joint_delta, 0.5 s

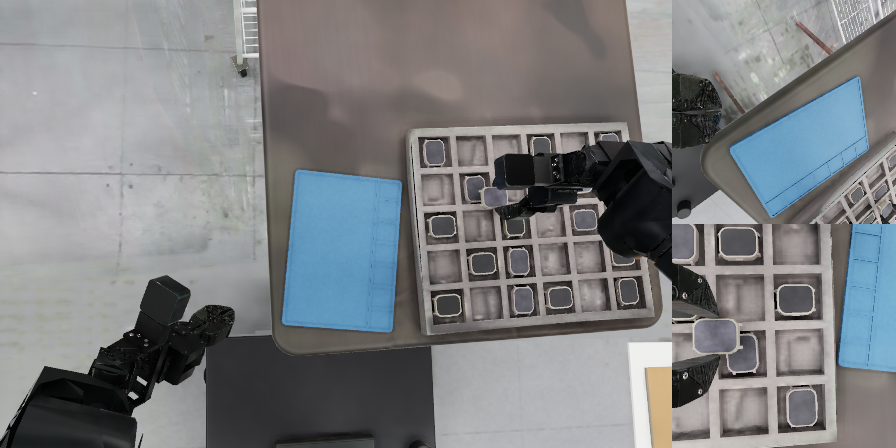R joints -42 -40 68 -73 11 25 58, 441 -243 -92, -1 17 -99, 100 3 0, 38. L joints 29 37 -2 -111 21 44 -32, 247 232 -83, 28 -52 -81, -56 -77 30, 0. Camera 281 190 843, 12 -15 -98, -2 -99 14

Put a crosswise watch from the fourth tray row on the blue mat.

R565572525297562752491489
